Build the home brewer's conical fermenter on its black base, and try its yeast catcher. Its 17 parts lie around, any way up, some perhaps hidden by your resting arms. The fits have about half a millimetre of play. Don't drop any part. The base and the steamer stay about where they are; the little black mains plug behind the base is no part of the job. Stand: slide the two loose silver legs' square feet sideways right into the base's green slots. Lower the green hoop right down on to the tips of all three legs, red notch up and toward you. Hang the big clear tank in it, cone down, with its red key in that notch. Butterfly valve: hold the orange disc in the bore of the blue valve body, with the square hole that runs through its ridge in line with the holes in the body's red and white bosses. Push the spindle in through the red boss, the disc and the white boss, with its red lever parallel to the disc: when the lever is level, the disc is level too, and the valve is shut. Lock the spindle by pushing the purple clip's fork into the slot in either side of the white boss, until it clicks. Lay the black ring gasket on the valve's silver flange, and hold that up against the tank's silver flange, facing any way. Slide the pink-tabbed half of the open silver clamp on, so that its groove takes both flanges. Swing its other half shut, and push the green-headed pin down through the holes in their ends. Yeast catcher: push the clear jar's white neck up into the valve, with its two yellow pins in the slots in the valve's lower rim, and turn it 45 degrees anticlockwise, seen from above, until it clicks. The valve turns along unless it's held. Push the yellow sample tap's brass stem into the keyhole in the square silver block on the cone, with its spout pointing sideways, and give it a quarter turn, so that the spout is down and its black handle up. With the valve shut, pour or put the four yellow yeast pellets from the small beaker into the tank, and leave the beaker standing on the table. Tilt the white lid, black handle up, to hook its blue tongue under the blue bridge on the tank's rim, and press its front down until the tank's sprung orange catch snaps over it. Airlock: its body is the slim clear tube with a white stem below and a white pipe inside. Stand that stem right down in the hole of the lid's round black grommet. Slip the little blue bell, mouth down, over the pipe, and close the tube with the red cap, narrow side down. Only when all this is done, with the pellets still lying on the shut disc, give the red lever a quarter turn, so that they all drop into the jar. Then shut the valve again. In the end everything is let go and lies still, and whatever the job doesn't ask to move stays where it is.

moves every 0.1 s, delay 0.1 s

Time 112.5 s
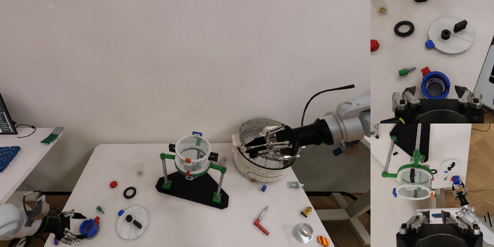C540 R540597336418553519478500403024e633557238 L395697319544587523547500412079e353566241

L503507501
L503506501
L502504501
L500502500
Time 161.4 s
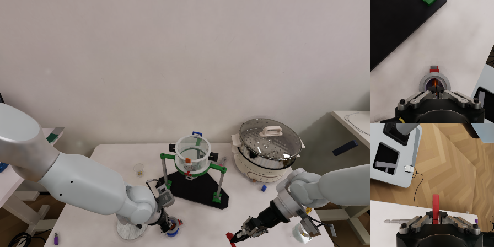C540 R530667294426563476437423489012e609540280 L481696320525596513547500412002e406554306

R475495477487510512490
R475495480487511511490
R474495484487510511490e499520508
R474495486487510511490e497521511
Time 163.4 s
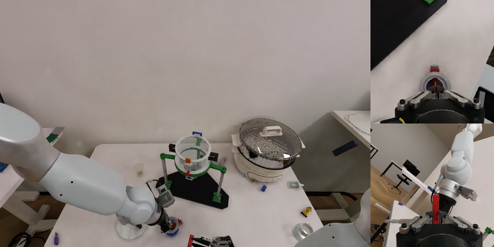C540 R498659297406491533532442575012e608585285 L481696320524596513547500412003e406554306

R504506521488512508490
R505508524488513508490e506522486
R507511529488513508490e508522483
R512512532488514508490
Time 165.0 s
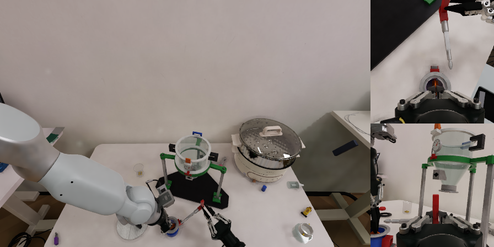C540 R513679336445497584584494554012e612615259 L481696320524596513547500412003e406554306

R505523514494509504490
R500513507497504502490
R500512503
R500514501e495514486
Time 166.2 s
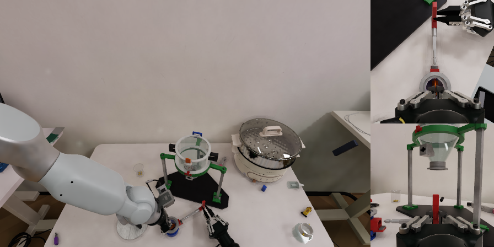C540 R514693339452500588588500548012e606628247 L481696320524596513547500412003e406554306

R500503500
hold
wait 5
R495499498
R491499496500499499490
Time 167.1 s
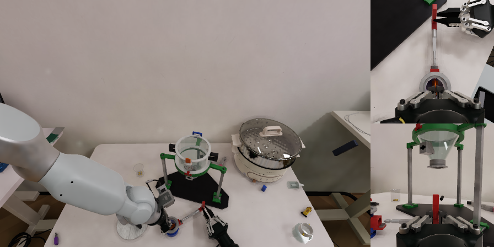C540 R514694339452500588588500548012e605629246 L481696320524596513547500412003e406554306

R489499495
R490499495e497507486
R490500494e496509483
R493501494
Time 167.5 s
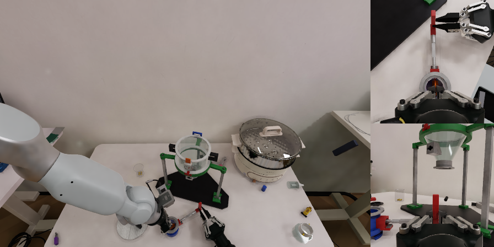C540 R509694337451500587587499549012e604631244 L481696320524596513547500412003e406554306

R492501494
R491500495
R490500495e495508488
R489500495e494509485
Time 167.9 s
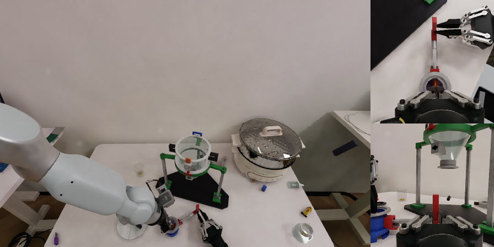C540 R506694336451500587587498549012e603633241 L481696320524596513547500412003e406554306

R490500494
R488500492
R487500492
R487500493
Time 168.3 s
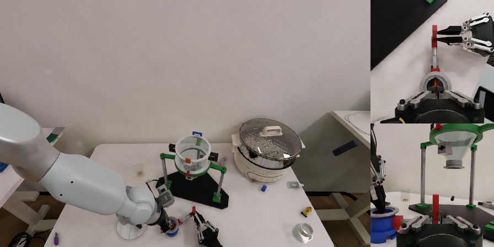C540 R502694333452500588588499548012e601636237 L481696320524596513547501412003e406554306

R492500495e495506488
R492499495e495506486
R494500496
R492500495
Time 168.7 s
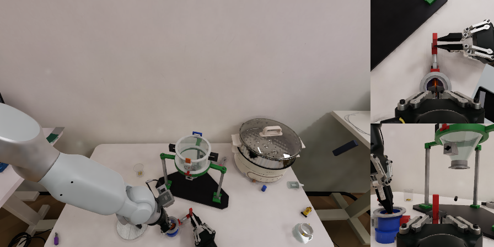C540 R499694332452500587587499548012e599638234 L481696320524596513547501412003e406554306

R492500496
R493500496
R492499496e495505490
R493499497e495505489
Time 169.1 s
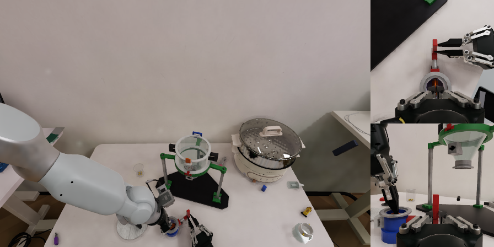C540 R497694330451500587587499549012e597639233 L481696320524596514547501412003e406554306

R497500498
hold
hold
hold
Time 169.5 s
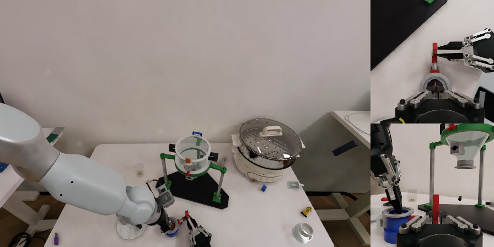C540 R496694330452500588588499548012e596640231 L481696320524596513547500412003e406554306

R496499498
R493499497
R492499496
R491499496
R491499496501499501490
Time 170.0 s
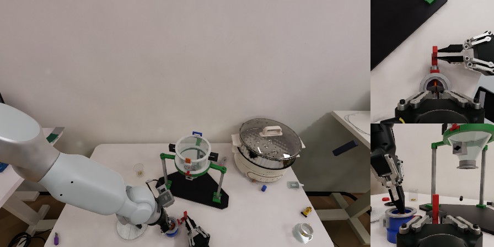C540 R494694329452501588588499548012e595641230 L481696320524596513547501412002e406554306

R491499496e493505491
R494499497e494505490
R497499498
R497499499
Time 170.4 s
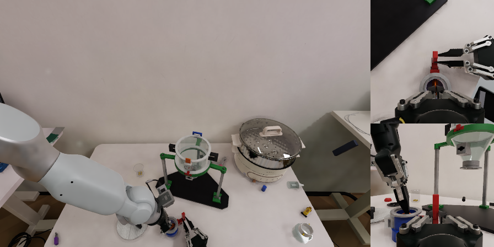C540 R492694328452500588588499548012e593642228 L481696320524596513547501412002e406554306

R497499499
R497499499
R497499499
R497499499
R497499499
R498499499
R498499499
R498499499
R498499499
R498499499
R498499499
R498499499
R498499499
R498499499 L500500500500500500514
R498499499 L500500500500500500509
L500500500500500500506
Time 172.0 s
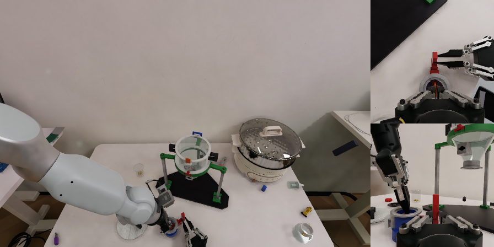C540 R490693327450499587587500550012e593642228 L482696320525596513547500412011e406554306

R505501502 L498501501
R505502502 L498501501
R504501502 L498501501
R503501502 L498500501
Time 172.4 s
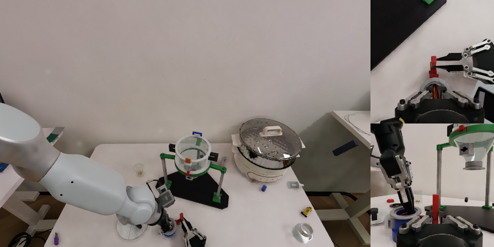C540 R491693327451499587587499549012e593642228 L482696320525596513547500412011e406554306

R503501501
hold
hold
hold
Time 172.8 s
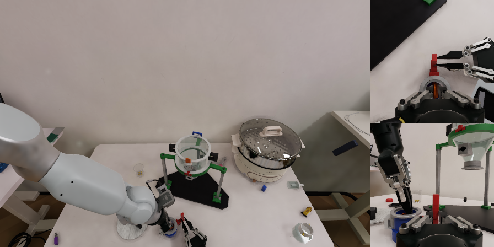C540 R491694328451499587587499549012e593642228 L481696320524596513547500412011e405552305

hold
L495481498
L490462495
L494451494501503496500
L499450493501505494500
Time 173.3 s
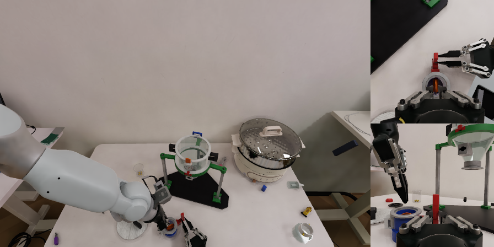C540 R491694328451499587587499549012e593642228 L479685318526596513546500411011e399545301

L503450495501508490500
L509449496502512486500
L508450498502512485500
L508450497502512485500e463493462
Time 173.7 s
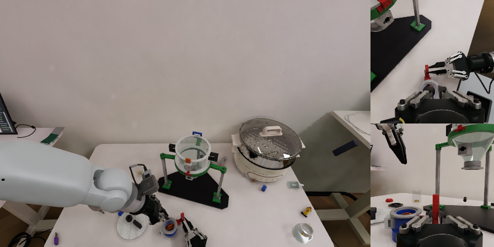C540 R491694328451499587587499549012e593642228 L481665316544589509532494405011e386536288

L507451499503512485500e464499463
L509451499503512485500
L508452500504512485500
L506453501504511485500
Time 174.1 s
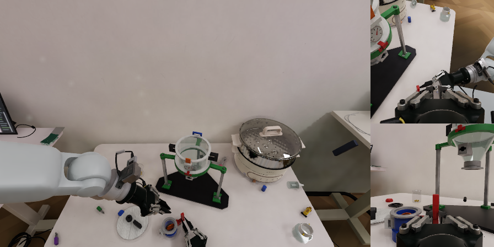C540 R491694328451499587587499549012e593642228 L485645314563578501512492401011e374535275

L504457500504510485500e478513474
L503459501505511485500e480517478
L503461500505511484500
L502463501505510485500
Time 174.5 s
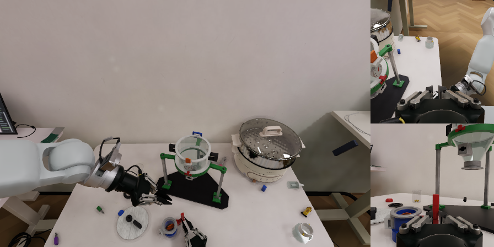C540 R491694328451499587587499549012e593642228 L486628313578562493494497400011e367539267

L500466500505509485500
L499468501506509484500
L497471501507509485500
L496472501507509485500e494517497
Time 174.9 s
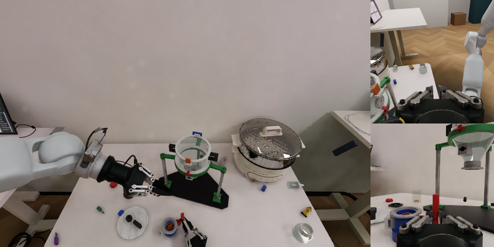C540 R491694328451499587587499549012e593642228 L486614312589544486481508402011e364544263

L495472501508508485500e494518497
L494474502509507484500
L494474503509507484500
L493475503509506485500
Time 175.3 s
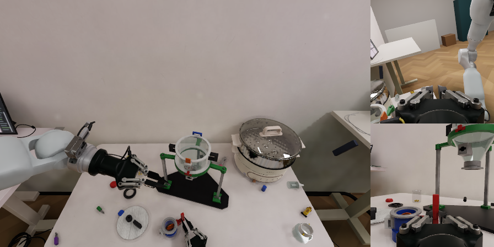C540 R491694328451499587587499549012e593642228 L484602312595524479473525407011e362549263

L492476504511504486500e496519498
L492476504512504486500e495523497
L492476506513503485500
L494476507513501486500
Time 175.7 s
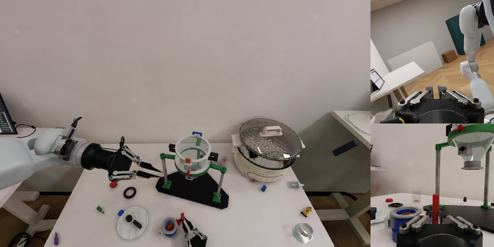C540 R491694328451499587587499549012e593642228 L481592314597507476475546414011e360558262

L494477507513499487500
L494477507514498487500
L494477509515497487500
L493476511516495487500e504567485
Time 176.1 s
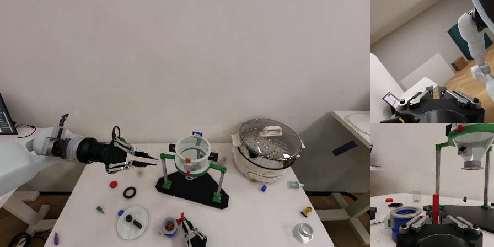C540 R491694328451499587587499549012e593642228 L480583316597496477485564424011e359574258

L492477513517492488500e507565483
L491477514518489489500e510562481
L489478515517487491500e510553479
L489481514515487493500
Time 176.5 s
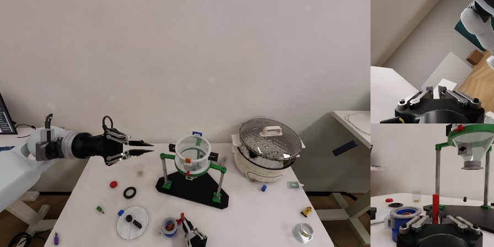C540 R491694328451499587587499549012e593642228 L477575322598488488503580441011e362594253

L488485514514486495500
L487488513513485497500e507527478
L484492512511484499500
L482495512510484500500
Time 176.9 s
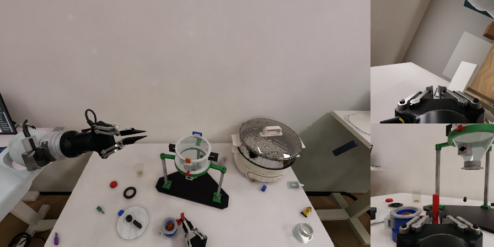C540 R491694328451499587587499549012e593642228 L472570328598484507517589459011e364606244

L480500512508484502500e506519472
L479502512507483503500e512527472
L476504512506482503500
L475506512505482504500
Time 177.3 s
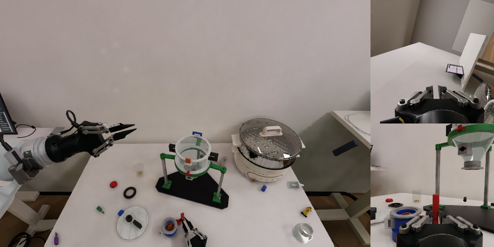C540 R491694328451499587587499549012e593642228 L463571334595486529522594474011e366613233

L475512511504482505500e513520470
L475513511503482505500e517523471
L473515510501482506500
L472516509500482506500
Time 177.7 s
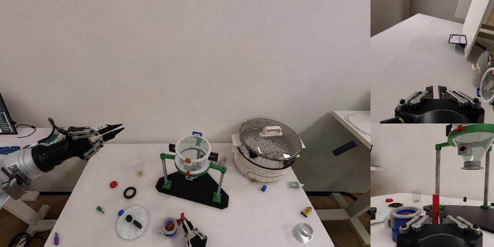C540 R491694328451499587587499549012e593642228 L452577340585493553519597483011e371619221

L471518508500482507500
L470519507499483507500
L482511503499490504500
L481511502499490504500
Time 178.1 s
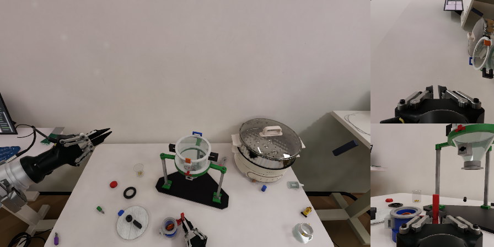C540 R491694328451499587587499549012e593642228 L442584344572500570515598485011e375623211

L474515505498486506500
L479512503498490504500
L479511502498490504500
L471514504496487506500
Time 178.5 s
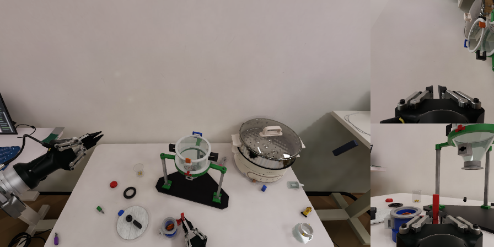C540 R491694328451499587587499549012e593642228 L431590346557508582510598484011e378624205

L477511501497490505500
L476508501497490505500
L469511502496487506500
L475507501497489505500
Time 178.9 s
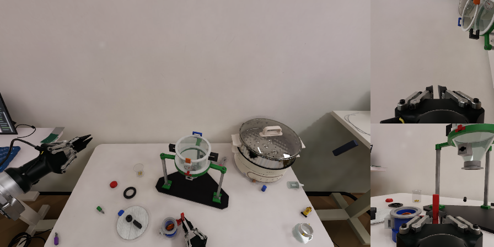C540 R491694328451499587587499549012e593642228 L421594348543515589505598481011e379624202

L475506500496490504500
L468507501495488505500
L472505501496490505500
L474504500496490505500
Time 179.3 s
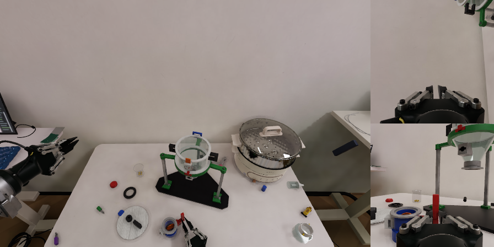C540 R491694328451499587587499549012e593642228 L410596348528523593503597476011e379623200

L472504500495489506500
L475503499496490505500
L486501499498495503500
L489502500498496502500
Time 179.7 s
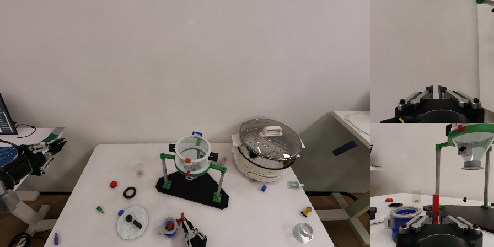C540 R491694328451499587587499549012e593642228 L400598349515529595501596471011e377621200

L486502500498495503500
L486501500498495503500
L489501499498496502500
L492500500498496502500
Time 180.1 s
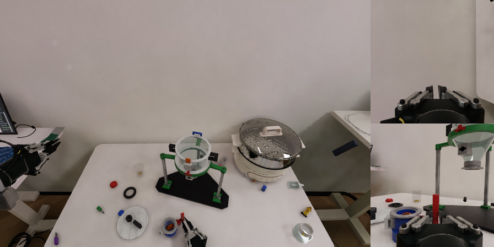C540 R491694328451499587587499549012e593642228 L395598349508532594500595468011e376620201

L492500500499497502500
L494500500499498502500
L492501500499497501500
L492500500499497501500
